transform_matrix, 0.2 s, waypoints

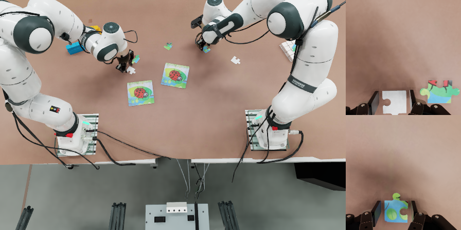R 493 -219 15, 0 -1 -100, 56 -83 0, 53. L 362 254 17, 0 0 -100, 84 -55 0, 53. Camera -300 -1 1165, 30 0 -96, -3 -100 -1
right matrix: 0.827 0.562 -0.002 0.493 0.562 -0.827 -0.005 -0.219 -0.004 0.004 -1.000 0.015; gripper: 0.053
left matrix: 0.547 0.837 0.003 0.362 0.837 -0.547 -0.001 0.254 0.001 0.003 -1.000 0.017; gripper: 0.053

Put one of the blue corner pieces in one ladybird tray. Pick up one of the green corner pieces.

right matrix: 0.827 0.563 -0.001 0.493 0.563 -0.827 -0.005 -0.218 -0.004 0.003 -1.000 0.012
left matrix: 0.547 0.837 0.003 0.362 0.837 -0.547 -0.002 0.253 0.001 0.004 -1.000 0.014
